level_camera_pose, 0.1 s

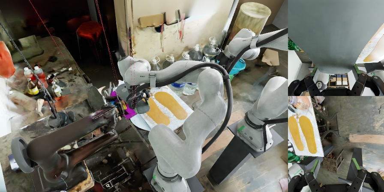R 462 993 962, -38 91 -14, 80 41 43, 90. L -4 1071 749, 31 86 -40, 76 2 65, 89. Camera 1173, 0 78 62, 100 -1 0
R616748490462591486580541543090 L499768437531586460576502565089

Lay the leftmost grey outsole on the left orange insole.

R616748490462591486580541543091 L507769435529589466576500565077
